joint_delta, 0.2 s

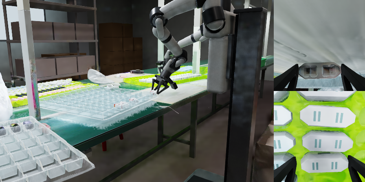R joints -54 39 -52 -49 -4 3 -68, 534 -341 36, 2 18 -98, 99 -17 -1, 72. L joints -74 15 -117 -110 -7 79 -48, 314 129 16, 27 50 -82, -88 47 0, 60. Camera -451 1287 304, 60 -77 -20, -79 -61 -1

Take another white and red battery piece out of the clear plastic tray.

R482515492484516514493499 L445530509448511489488459
